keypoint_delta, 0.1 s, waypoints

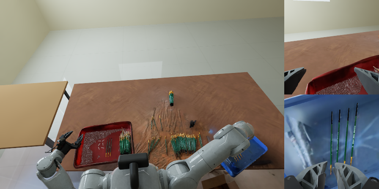R 631 1066 376, 19 98 -5, 97 -18 18, 15. L -487 934 441, 28 28 92, 96 1 -30, 79. Camera 1152, -2 76 65, 100 3 0

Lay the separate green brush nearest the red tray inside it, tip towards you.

R475464512495500500504499501
